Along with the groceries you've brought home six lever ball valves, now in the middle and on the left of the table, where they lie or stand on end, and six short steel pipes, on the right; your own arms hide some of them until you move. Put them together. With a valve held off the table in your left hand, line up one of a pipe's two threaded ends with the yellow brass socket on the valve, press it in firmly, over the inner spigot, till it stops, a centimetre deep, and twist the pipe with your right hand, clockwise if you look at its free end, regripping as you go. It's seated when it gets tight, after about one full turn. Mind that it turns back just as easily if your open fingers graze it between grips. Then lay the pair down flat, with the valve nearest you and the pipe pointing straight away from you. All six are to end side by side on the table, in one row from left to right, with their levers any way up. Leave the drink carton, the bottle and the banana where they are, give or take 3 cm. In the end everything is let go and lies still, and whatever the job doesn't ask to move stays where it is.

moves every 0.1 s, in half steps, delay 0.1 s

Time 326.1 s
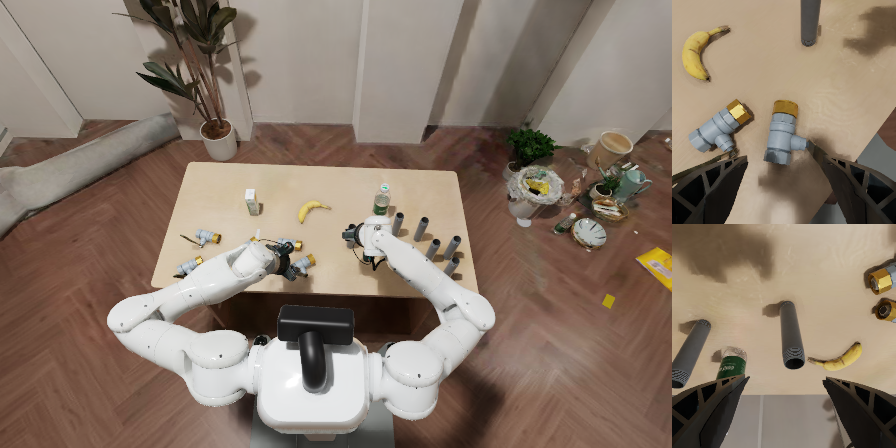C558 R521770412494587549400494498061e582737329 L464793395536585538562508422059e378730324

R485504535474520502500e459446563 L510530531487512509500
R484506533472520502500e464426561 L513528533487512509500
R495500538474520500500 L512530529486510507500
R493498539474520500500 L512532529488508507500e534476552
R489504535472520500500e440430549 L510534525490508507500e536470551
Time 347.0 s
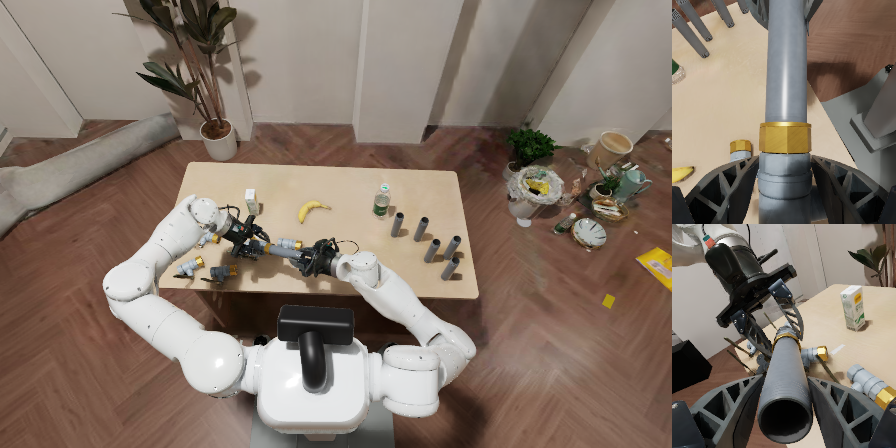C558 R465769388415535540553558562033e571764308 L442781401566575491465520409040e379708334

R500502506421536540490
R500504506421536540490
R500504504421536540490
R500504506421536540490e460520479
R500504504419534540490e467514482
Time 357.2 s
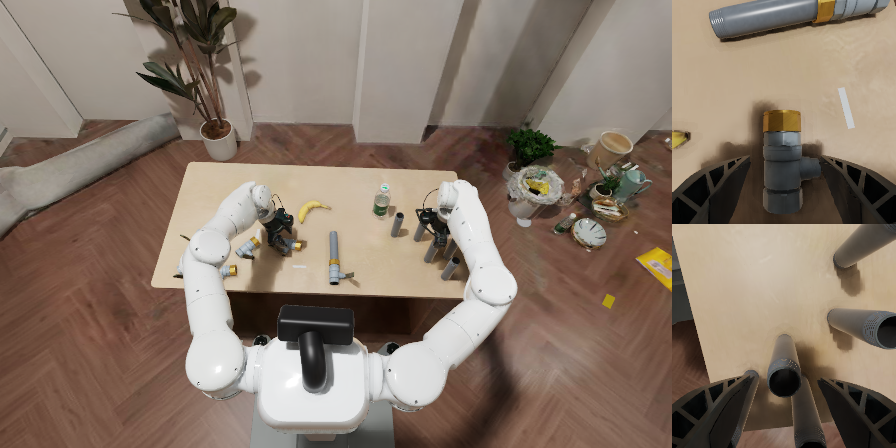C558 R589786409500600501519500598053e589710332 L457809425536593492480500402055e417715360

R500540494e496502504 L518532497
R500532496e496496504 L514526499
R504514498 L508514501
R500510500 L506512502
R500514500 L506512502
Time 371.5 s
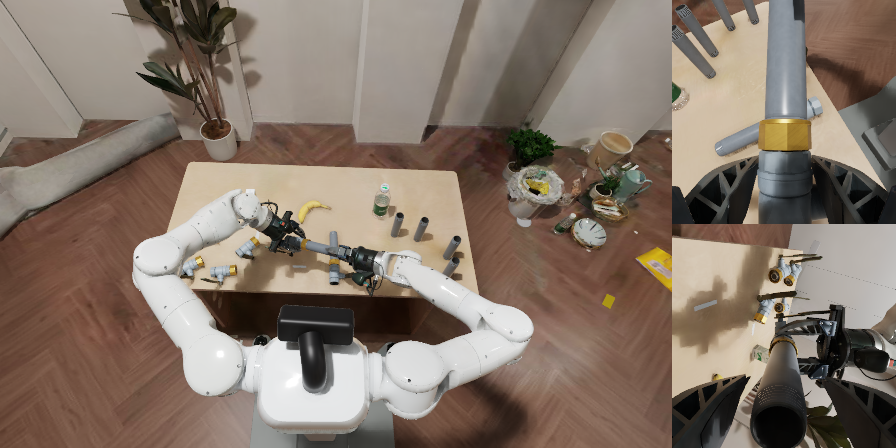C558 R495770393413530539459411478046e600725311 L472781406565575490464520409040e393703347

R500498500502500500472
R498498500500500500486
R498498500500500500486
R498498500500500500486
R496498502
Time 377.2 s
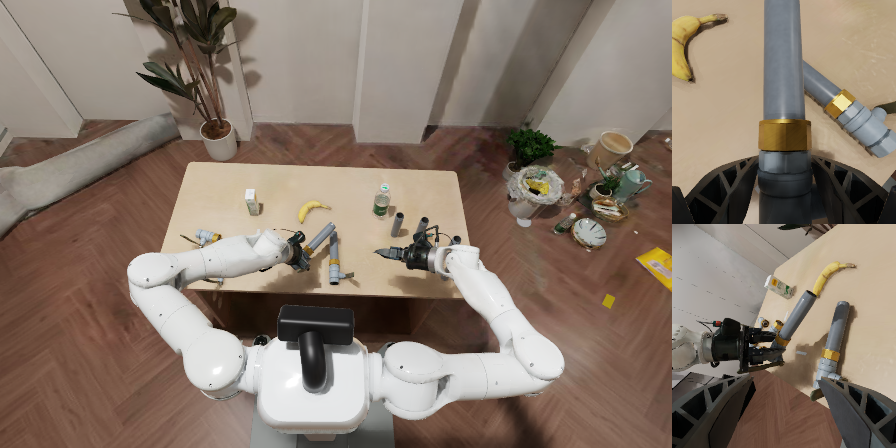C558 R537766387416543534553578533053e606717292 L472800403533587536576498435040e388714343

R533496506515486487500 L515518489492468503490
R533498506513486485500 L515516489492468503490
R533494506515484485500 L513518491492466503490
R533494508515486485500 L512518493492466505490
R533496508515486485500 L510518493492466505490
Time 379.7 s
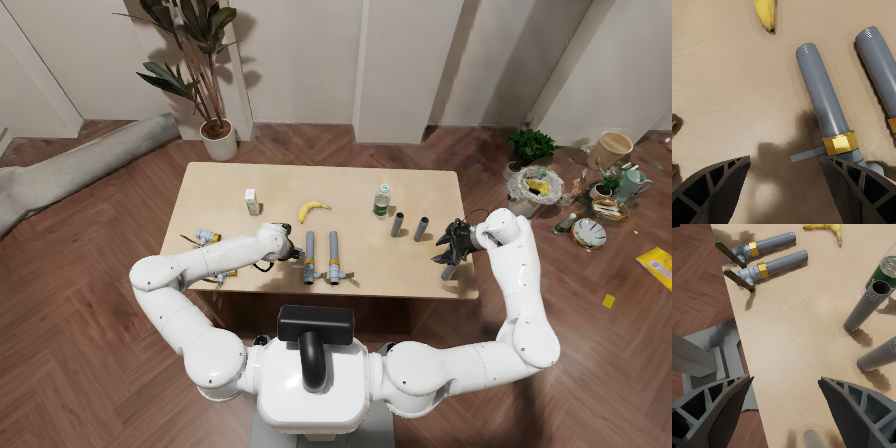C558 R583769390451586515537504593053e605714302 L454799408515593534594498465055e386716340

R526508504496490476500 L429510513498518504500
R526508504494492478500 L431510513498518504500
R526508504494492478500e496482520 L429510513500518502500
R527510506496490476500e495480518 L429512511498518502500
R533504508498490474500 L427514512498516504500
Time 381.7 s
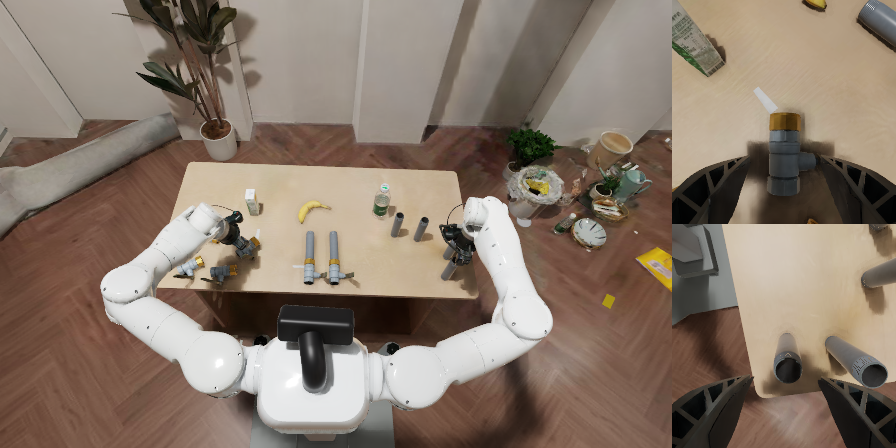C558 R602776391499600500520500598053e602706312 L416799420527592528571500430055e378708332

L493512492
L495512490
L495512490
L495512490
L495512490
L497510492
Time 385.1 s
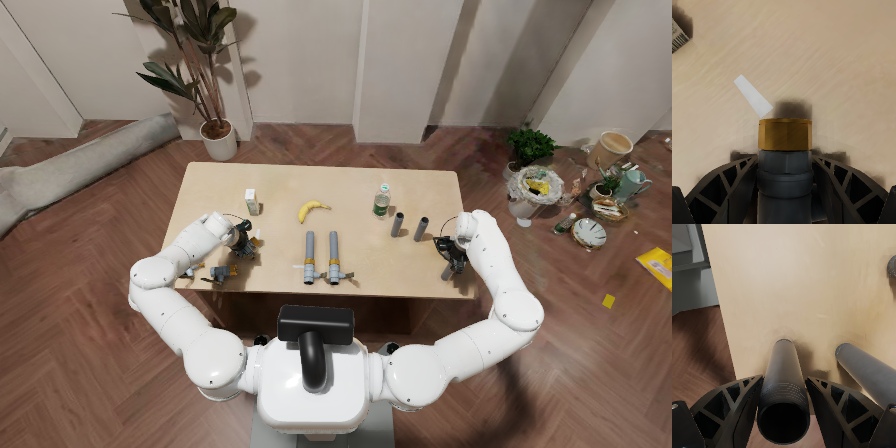C558 R603795391500600501519499598033e600709315 L419818424526593526571500429040e386716341

hold
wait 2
R490478499502496502490 L502480502
R480456500506492504490 L504464502
R460454507519486507490 L516460499504508496490
R444464508525480510490 L528464494506518494490
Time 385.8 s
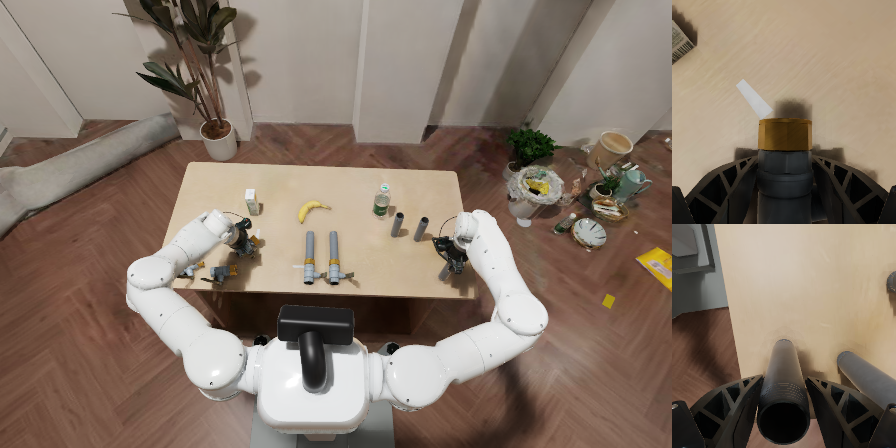C558 R598790391497600506513495599033e602709310 L421813423527593526569500427040e385714340

R438474501525478512490 L535472489506522494490
R440474503527478512490 L535474489506522494490
R440474501525478512490 L535476487506522494490
R438474501525478512490 L535474489506522494490
R438476501525478512490 L535474489506522494490
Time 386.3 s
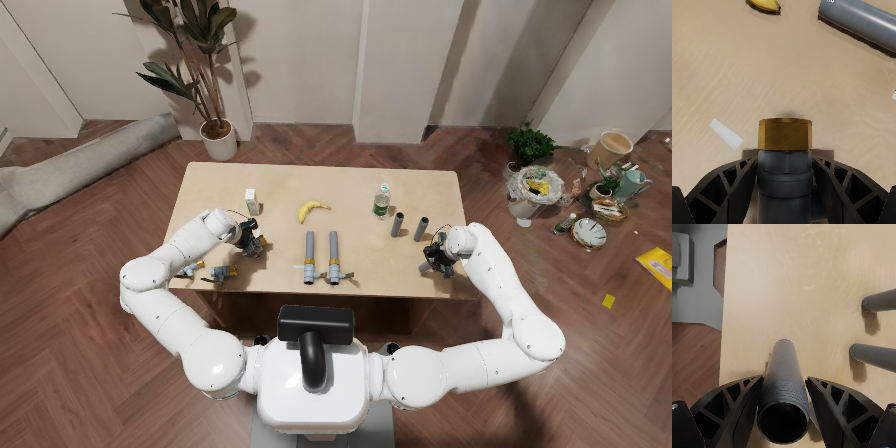C558 R578785390480594526492472596033e606708298 L431807420538589524550501414040e384711339

R438476499525478512490 L535474489506522494490
R440476501525480512490 L535476487506522494490
R440476501525480512490 L537476489506522494490
R440476501525478510490 L535476489506522494490
R438476501525478510490 L537474489506522496490
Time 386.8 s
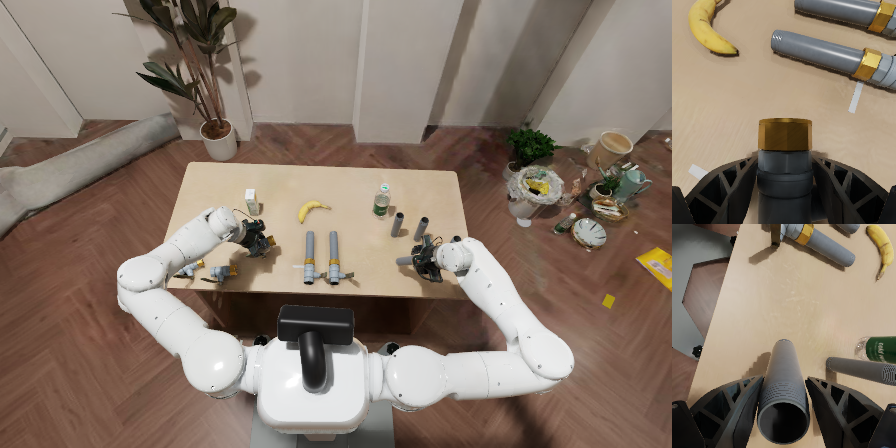C558 R561780390463584541478450584033e607709290 L440801417547586519532504405040e383710339

R438478499525478512490 L539474487504522496490
R440480499525478512490 L541474487506522494490
R440480499525478510490 L539476489506522494490
R438480499523478510490 L537476487506524494490
R436480497523478512490 L539474491506524494490
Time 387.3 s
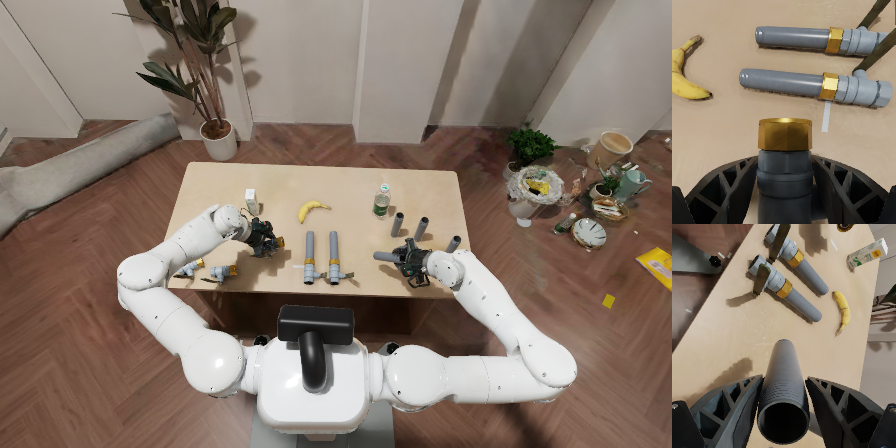C558 R546776389447570547470432567033e607709287 L448796414554583513513507401040e384708339

R436480499525478512490 L539472491506522494490
R434480497525478512490 L539470491506522494490
R434480497523478510490 L539470491506522494490
R434480497523476510490 L541472491506522494490
R432478499525476512490 L539472491508524493490
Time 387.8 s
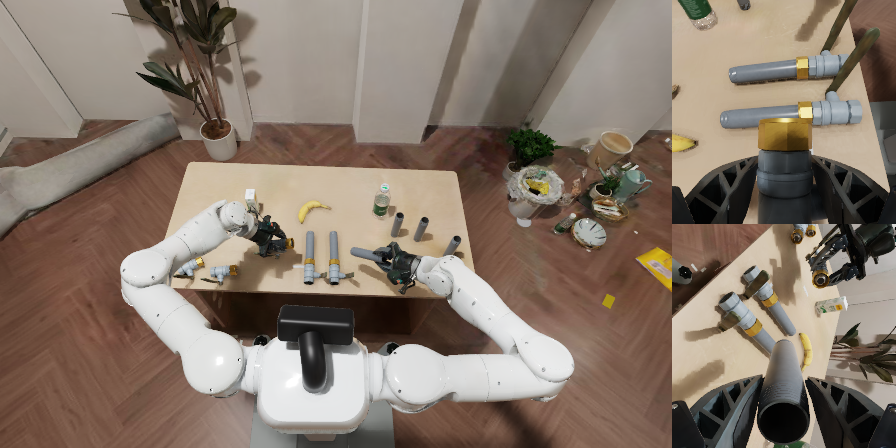C558 R529771388430552548467416543033e607710290 L458791410560580505493511401040e386707342

R434482499523478512490 L537472491508524493490
R436482497523478512490 L538472493506522494490
R462488499515486507490 L524480498504512496490
R466490501512488505490 L520482498504510496490
R460486503517486507490 L522482496504514496490
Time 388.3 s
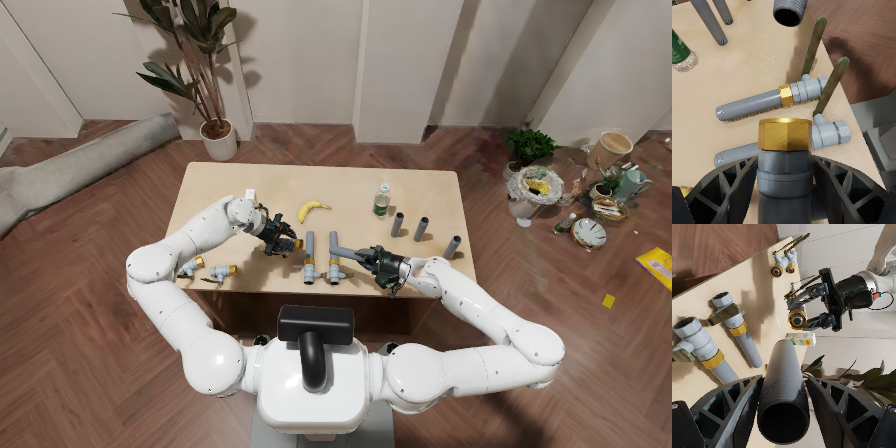C558 R516767388419538544469408523033e606712297 L465786407563578497478515404040e389706344

R458486499515486507490 L526480496504514496490
R476492502508492503490e497514512 L516486501504506496490e502506502
R483496507e497514512 L512488501502506498490
R481502509 L512488497502506498490
R479500510502498502490 L514488499502506496490
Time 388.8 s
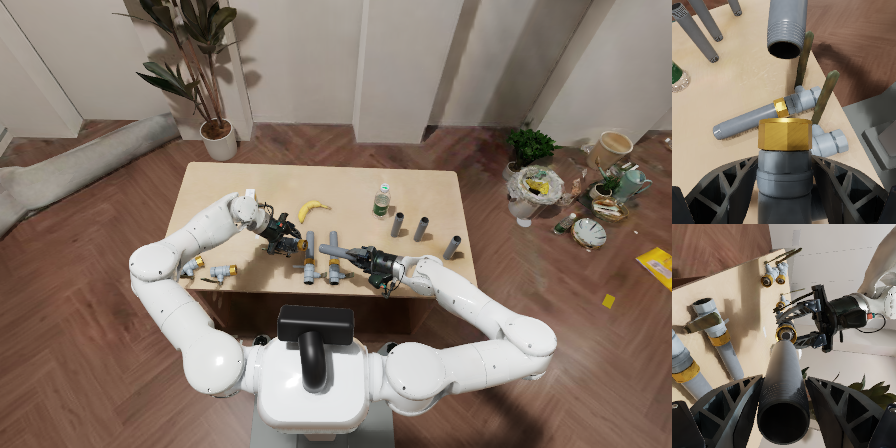C558 R508767388415533541471406516033e605715301 L469784406564577494470517406040e390707345

R483496511 L514488499502506496490
R487494511 L512490499502506498490
R487494509 L510490499
R487494509504500502490 L510488501502504498490
R487496509 L510488501502506498490
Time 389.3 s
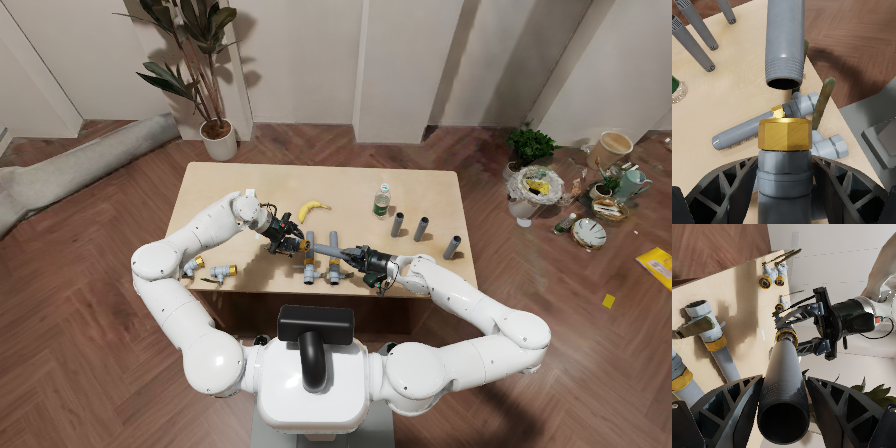C558 R505768389414532540472405515033e604716305 L471783405565576491466519408040e391707346

R493494509 L508492501
R496492506 L504494504
R500492506 L502494504
R498492506 L502494504
R498492506 L502494504
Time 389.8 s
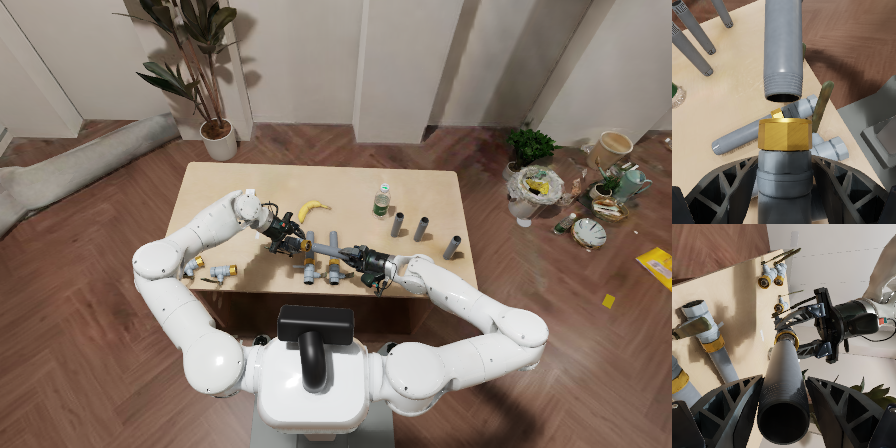C558 R504768390414532540472405515033e604716306 L472782405565576490464519409040e392707347

R498492504 L502494502
R500492504 L502496500
R500494504
R500496502
hold
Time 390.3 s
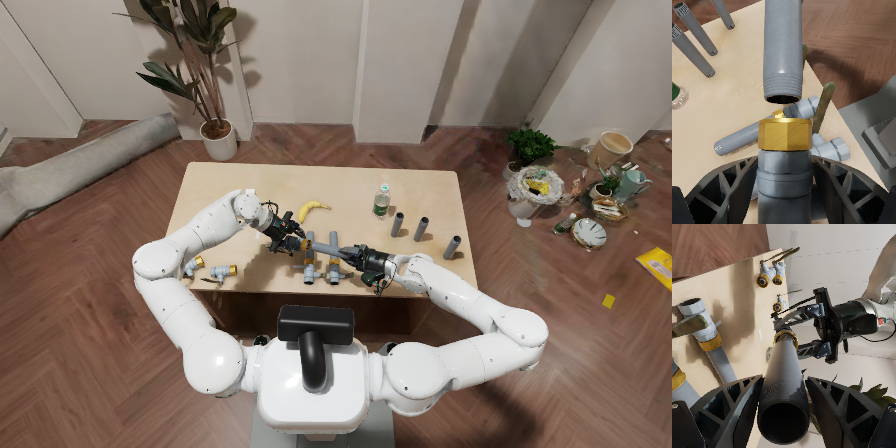C558 R504767390414531540472405514033e603716306 L472782406565576491464520409040e392707347

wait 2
R494502500
R488504501
R484506501
R486506501
R492506501
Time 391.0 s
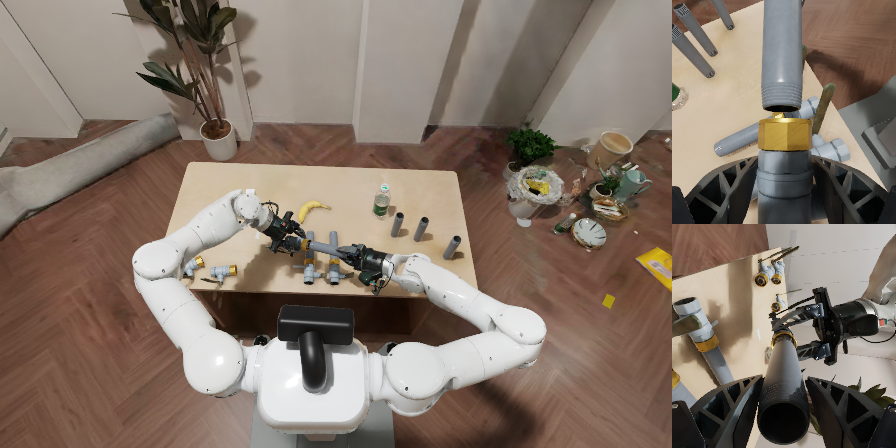C558 R501768391414531541472405513033e603717307 L472782405565575490464519409040e392706347

R496506500
R496506500
R496506500
R494506500
R496506500
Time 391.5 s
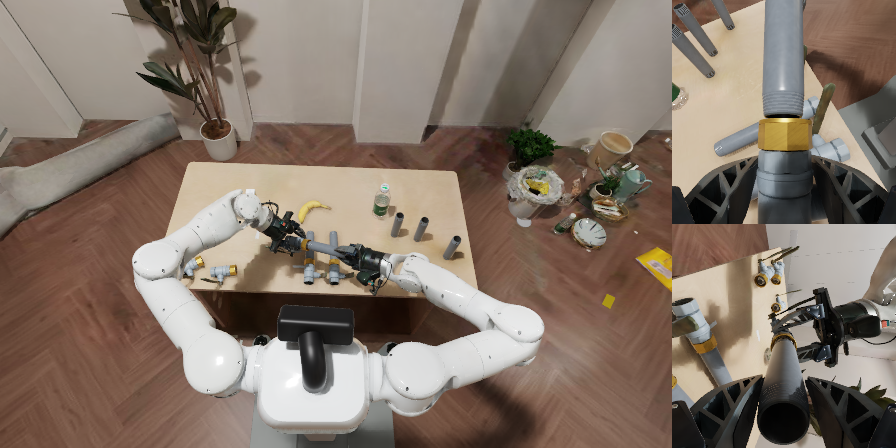C558 R500768391414531541472405513033e602717309 L472782405565575491464519409040e392706347

R496506500
R496506502
R494506500
R494506500
R492506503
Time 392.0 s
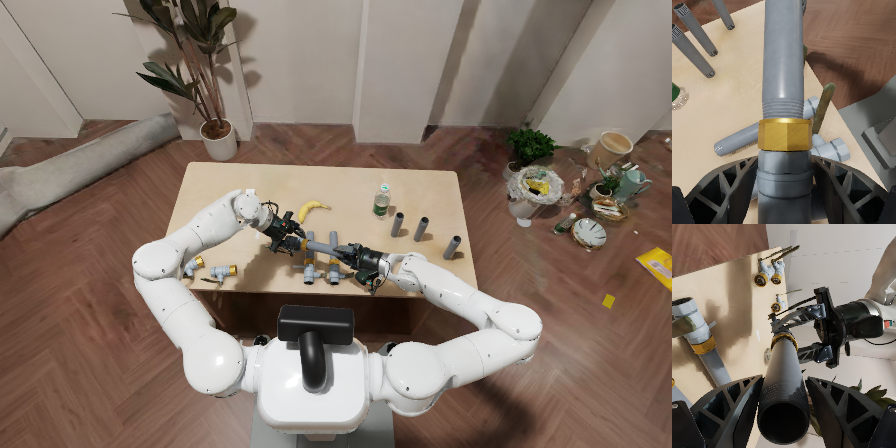C558 R499768392414531541472405513033e602718310 L472782405565575491464520409040e392706347

R488508505
R490506505
R490506505
R488508505
R488508505
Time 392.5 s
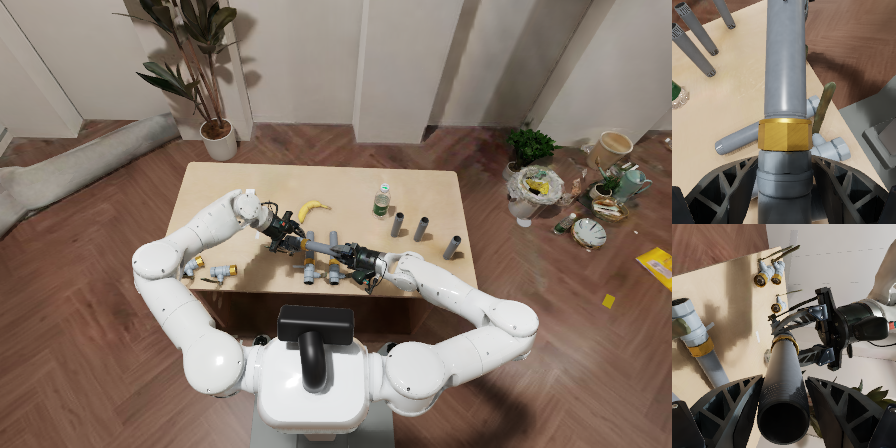C558 R497769393414531541472405513033e601718312 L471782406565576491465520409040e392706346

R492506503 L504500498
R496504500 L508498495
L510498493
L510498493
L510498493
L510498493
L510498493
L510498493
L510498493
L510498493
L510498493
L510498493
L510498493
R500502498 L510498493
R502502498 L510498493
R502502498463512517490 L510498493
R500504498428526534490 L510498495
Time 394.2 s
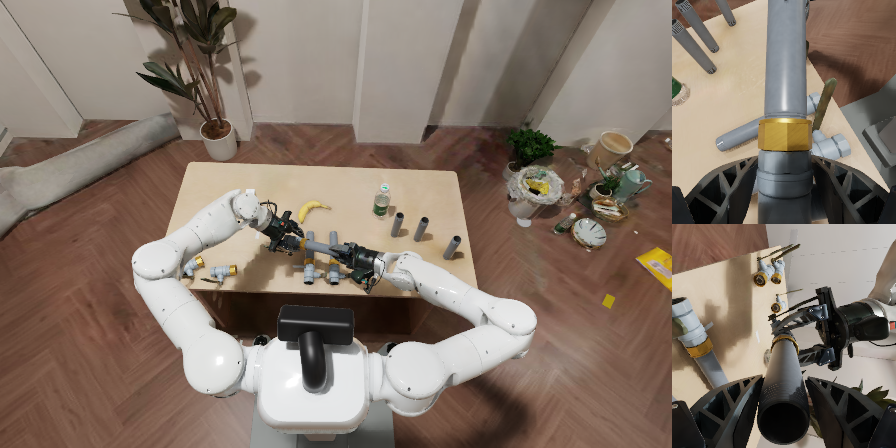C558 R496770393414531540478406526033e601719313 L471782406564576491465520408040e391706346

R500504498419528538490 L508498495
R498504498419528538490 L506498496
R498504498419528538490 L506498496
R498504498419528538490 L506498496
R498504498417528538490 L506498496
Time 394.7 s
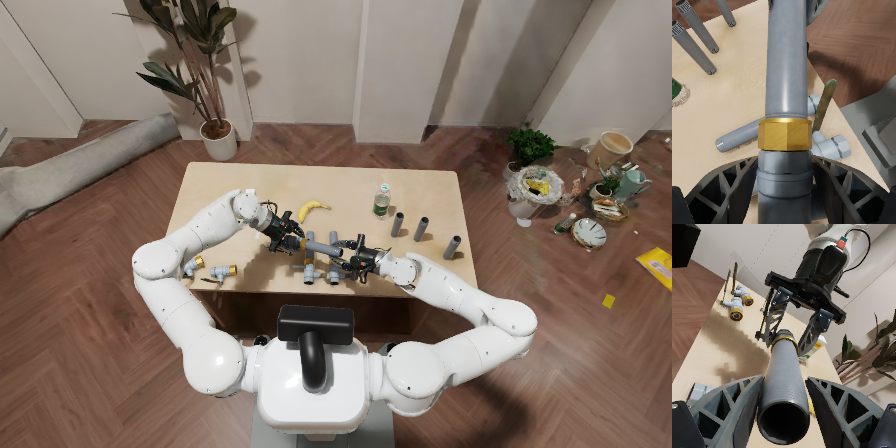C558 R496770393414530541528461588033e601720312 L471782406565576491465520408040e392706346

R498504498417528538490 L506498496
R498504498419528538490e498520494 L506498496
R498504498419528538490e498522494 L506498496
R498504496417528538490 L506498496
R496504498419528538490 L506498496
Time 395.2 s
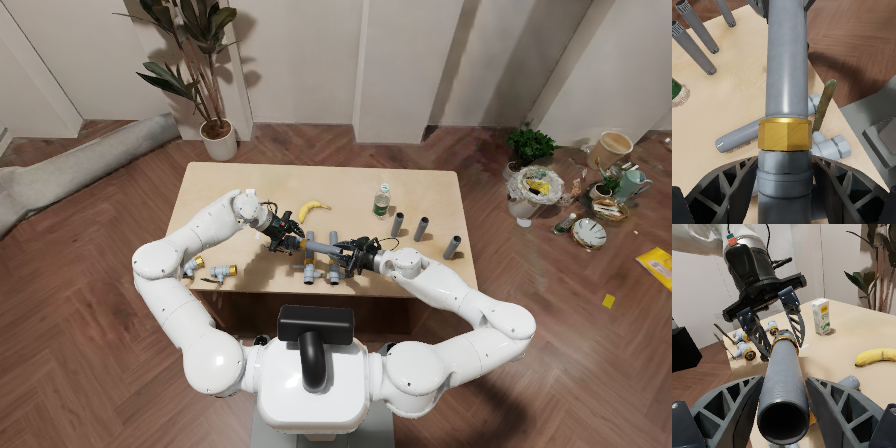C558 R496770393414531540551546573033e600722311 L471782406565576491465520409040e392706346

R496504498419528538490 L504498498
R496504498419528538490 L504500498
R496504498419530538490 L504498498
R496504498417530540490 L504498498
R496504498454516524529 L504498498
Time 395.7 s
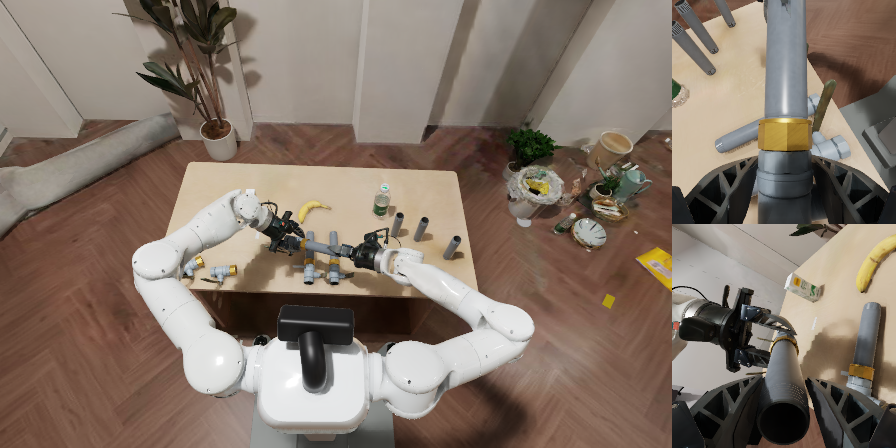C558 R496770393414531541537592508033e600724311 L471782406565576491465519409040e392707347

R496504498492502505529 L504498498
R498502498500500500520
R500504498 L494500506
R500504496 L494500506
L494500504
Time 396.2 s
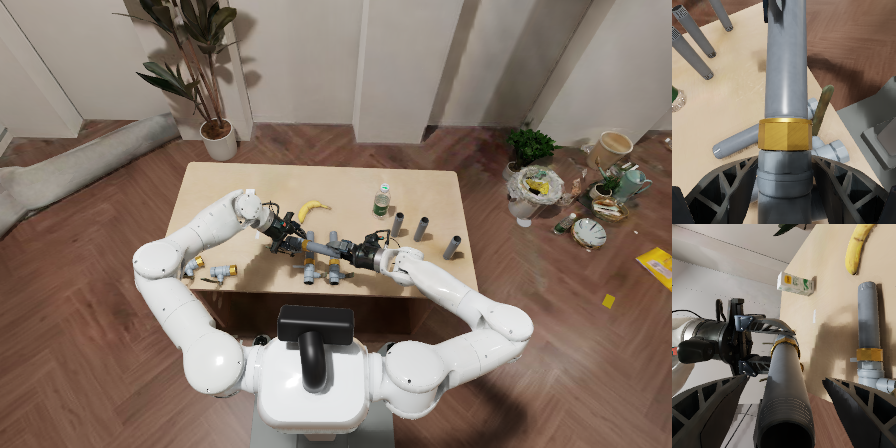C558 R495770393414531541536593505061e600724311 L472782405565575490464519409040e392706347

L496500502
R502502498541486481500
R502502500581470462500
R500498500591466457500
R500498502591468457500e502504496
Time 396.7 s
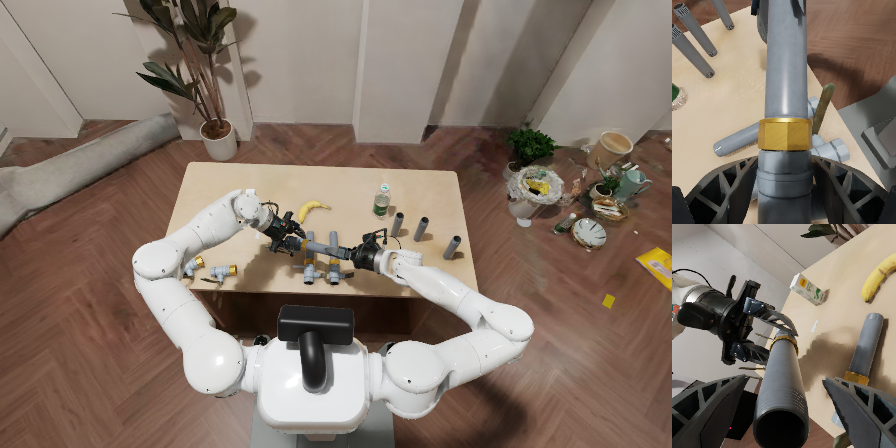C558 R496771393414531540550568554061e600724311 L472782405565575490464519409040e392707347

R500498500593466457500e502504494
R502500498591466459500
R502500498591468459500
R502498500591468457500
R500498500591468457500
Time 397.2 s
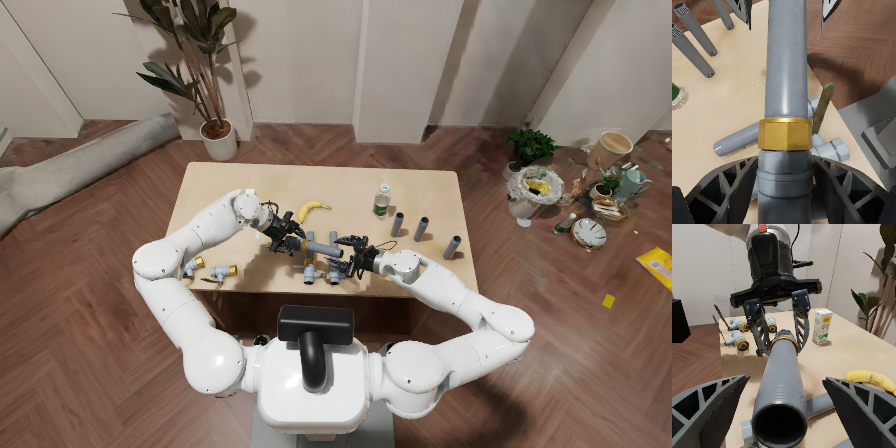C558 R496771393414531540534477591061e600724311 L472782405565575490464519409040e392707347

R500496502593468457500
R502498500591468457500
R502496500591466457500
R500496500591466457500
R502496500591468459500e500510494
